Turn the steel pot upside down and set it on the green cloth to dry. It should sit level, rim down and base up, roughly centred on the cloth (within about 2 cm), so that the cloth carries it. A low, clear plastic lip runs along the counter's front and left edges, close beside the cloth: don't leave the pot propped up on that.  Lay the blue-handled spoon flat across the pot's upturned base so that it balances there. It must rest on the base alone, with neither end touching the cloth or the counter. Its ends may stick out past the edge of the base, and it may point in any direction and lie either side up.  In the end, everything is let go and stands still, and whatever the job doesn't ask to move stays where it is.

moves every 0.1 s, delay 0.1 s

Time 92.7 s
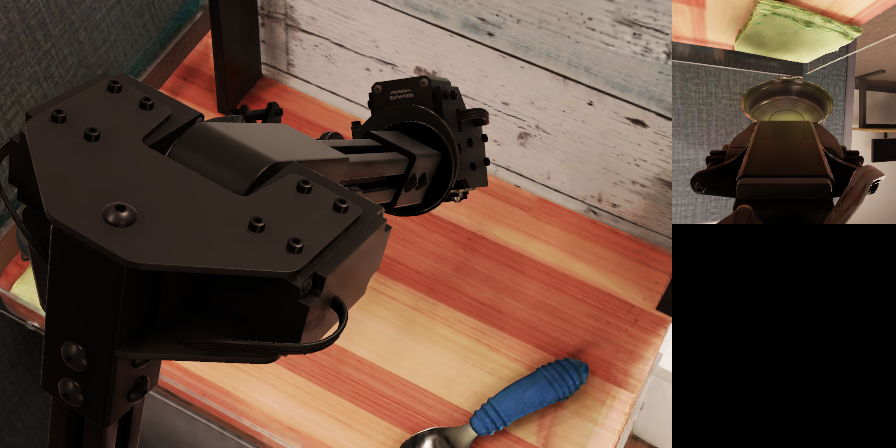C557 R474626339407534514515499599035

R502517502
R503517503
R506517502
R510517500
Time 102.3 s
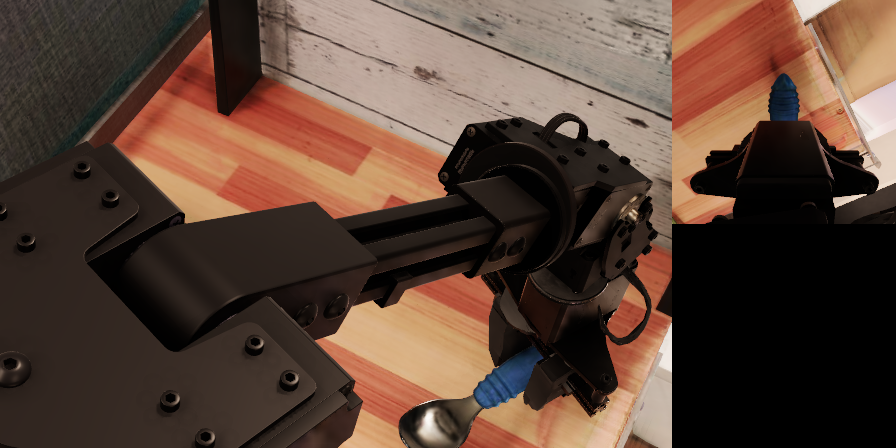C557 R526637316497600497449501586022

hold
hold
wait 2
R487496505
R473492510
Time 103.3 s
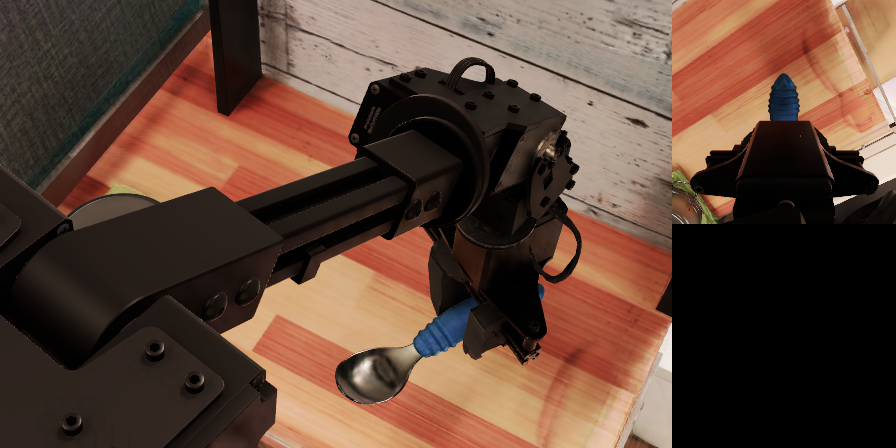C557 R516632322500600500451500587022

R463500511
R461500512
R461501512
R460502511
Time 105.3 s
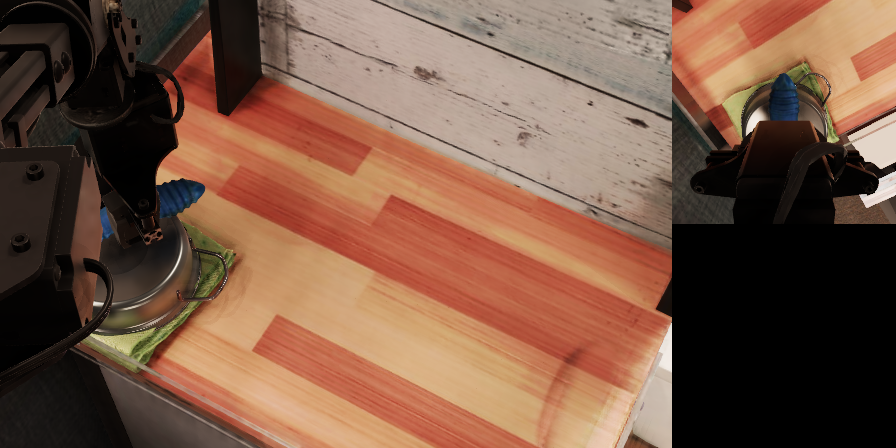C557 R468635341500600498450501586022

R498512497
R498512496
R498513495
R498512494
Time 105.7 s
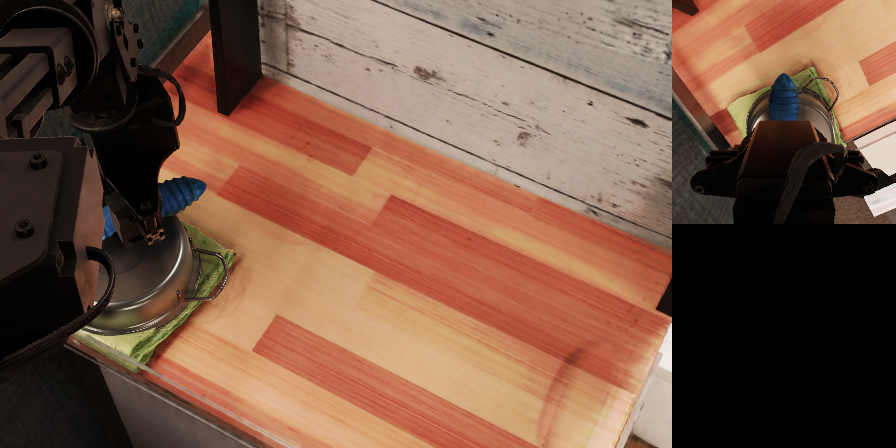C557 R468637342500600501450500586022

R498508495
R498506496
R498506497
R498506496
R498506496
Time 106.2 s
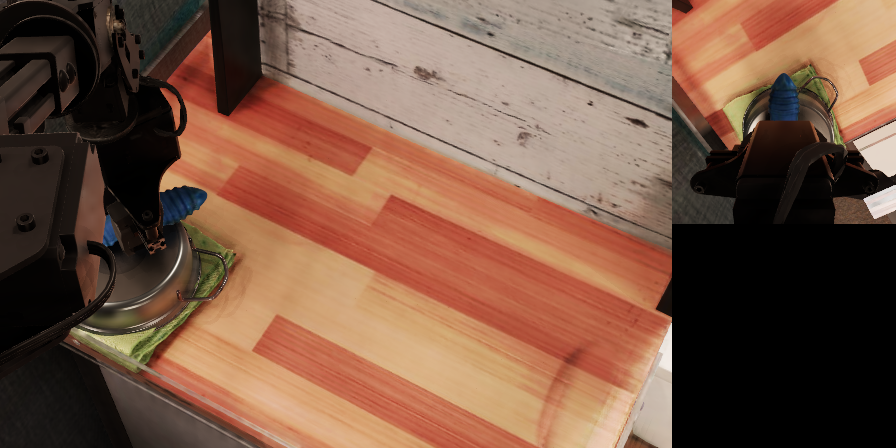C557 R468638341500600500450500586022

R498504497
R499502499
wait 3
R500501500500500500522
R500501500500501500522
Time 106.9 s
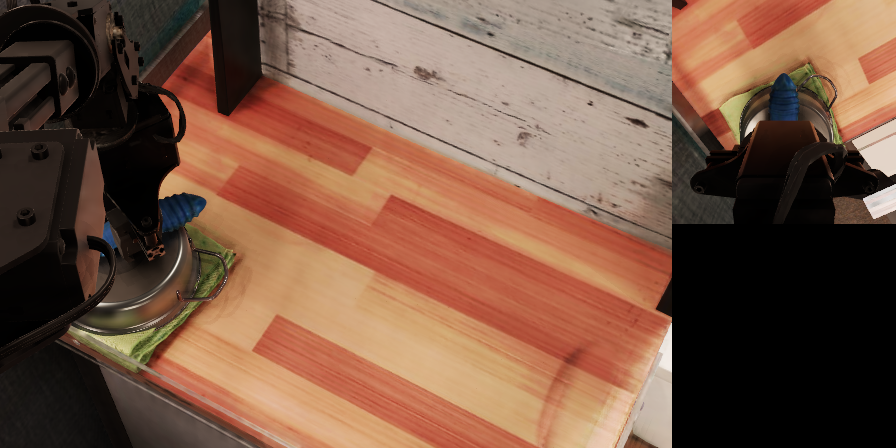C557 R467639341500600499450501586023

R500501499500500500518
hold
hold
hold
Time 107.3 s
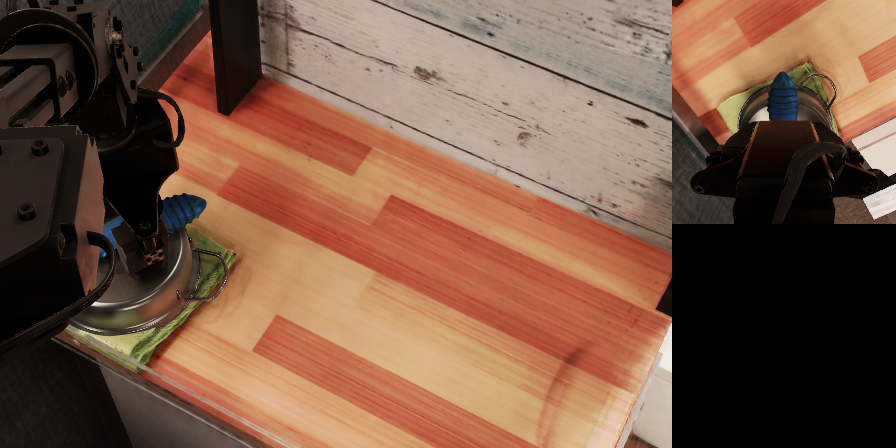C557 R467640340500600498450502586041

hold
R500490501500500500509
R501481501501500500509
R501471502501500500505
R500464502
R500456506503500501500
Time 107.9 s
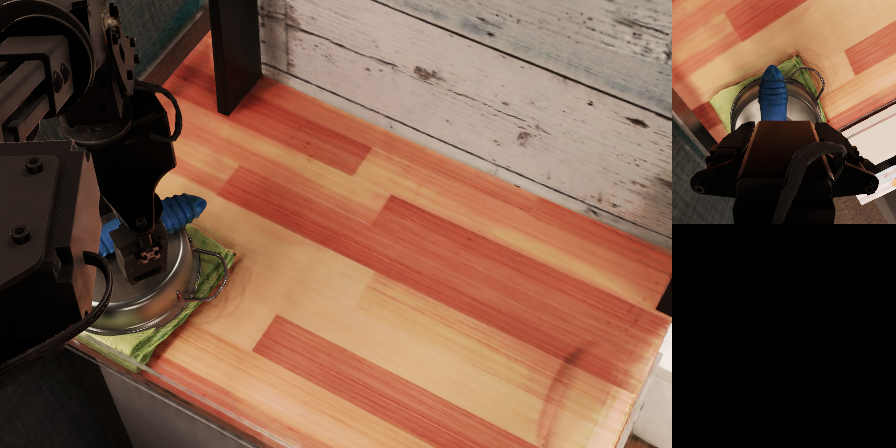C557 R467635338500600494450505586049

R500453506503500501500
R500469505503501500500
R501486504503501500500
R501496501
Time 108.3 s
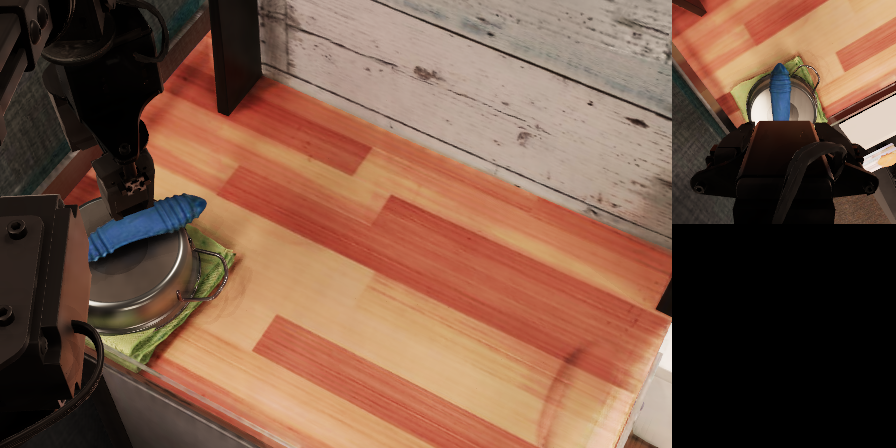C557 R467622340500600496450503587049

R500496501
R500496501
R501496501
R501497501
R500497501
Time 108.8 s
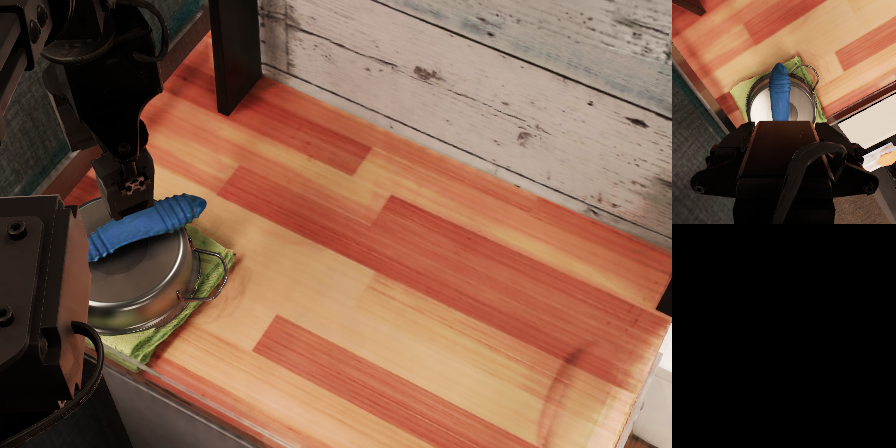C557 R467622340500600496450504587049

R501498501
hold
hold
hold
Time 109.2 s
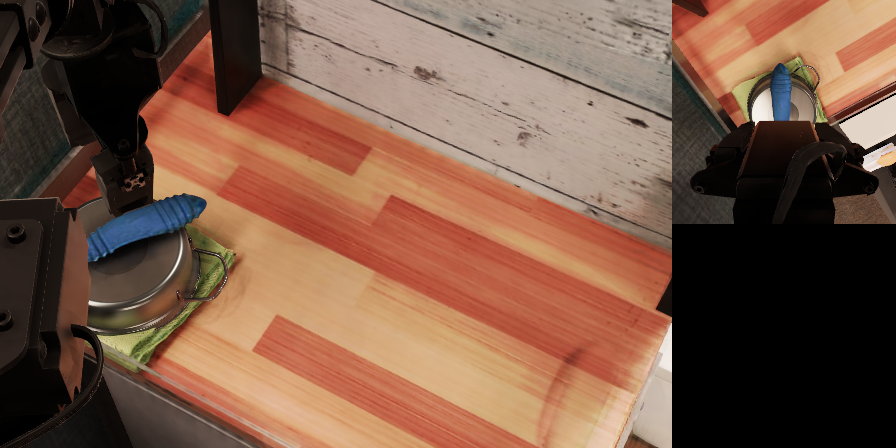C557 R467622340500600497450503587049

hold
hold
hold
hold
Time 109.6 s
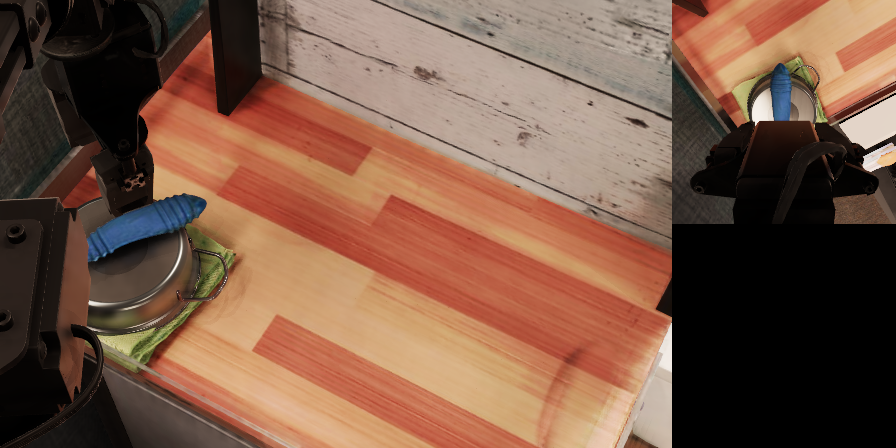C557 R467622340500600497450503587049

hold
hold
hold
hold
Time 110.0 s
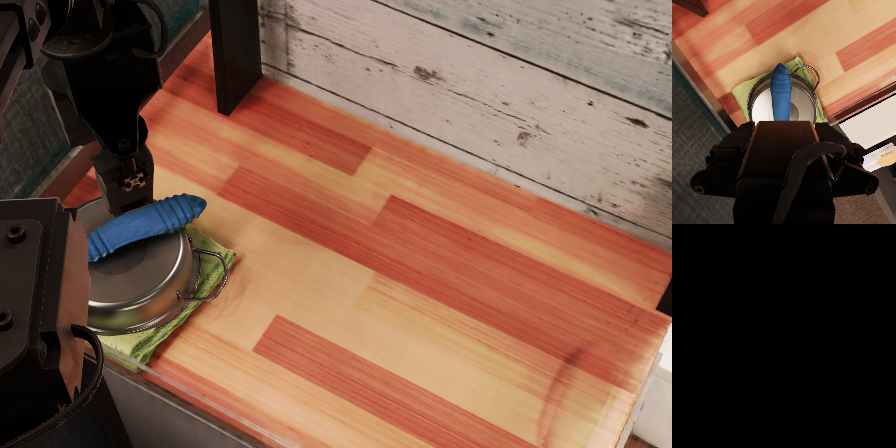C557 R467622340500600497450503587049

hold
hold
hold
hold
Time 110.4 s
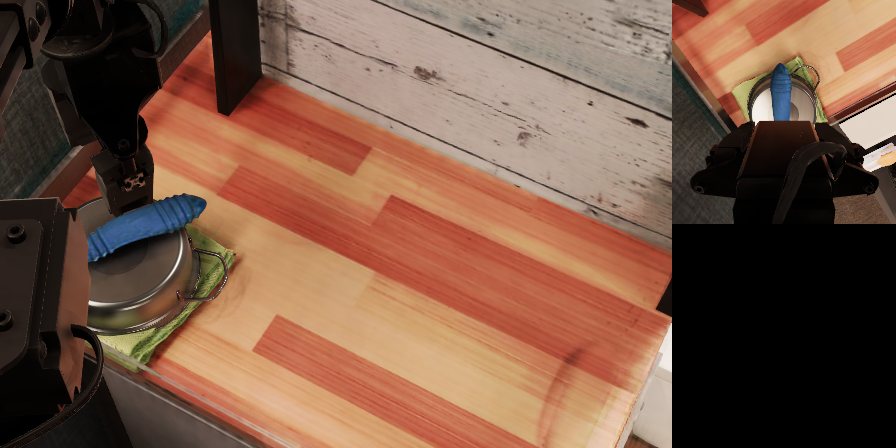C557 R467622340500600497450503587049

done
